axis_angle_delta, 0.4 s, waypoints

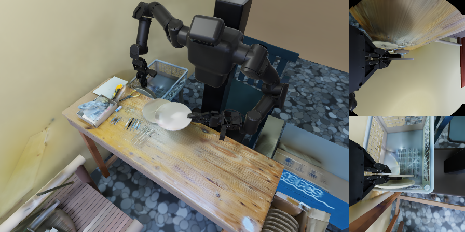R -2 -529 197, -11 -2 -99, 99 10 -12, 8. L 261 37 449, 46 -89 0, 0 0 100, 7. Camera 950 409 1343, -54 -37 -75, -56 83 0

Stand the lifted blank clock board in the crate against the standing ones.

right position: 0.3 0.1 1.9; rotation: -0.70 0.53 -0.49 0.1; gripper: 2.2
left position: 0.0 0.0 0.0; rotation: 0.99 0.03 -0.12 0.1; gripper: 0.0
